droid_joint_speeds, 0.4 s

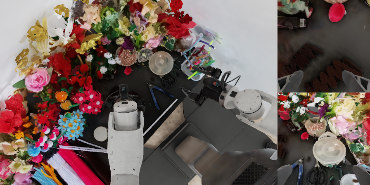R joints -137 -78 86 -108 7 4 1, 251 -183 165, 79 15 -59, 15 -99 -5, 82. L joints 60 -73 -20 -62 -40 44 6, 394 28 60, 26 -21 -94, -70 -71 -4, 54. Camera 305 36 1269, 5 -5 -100, -75 -67 0

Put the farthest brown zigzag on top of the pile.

[0.00, 0.00, 0.00, 0.00, 0.00, 0.00, 0.00, 0.00, 0.31, -0.17, -0.46, -0.03, -0.25, -0.07, 0.65, 0.34]
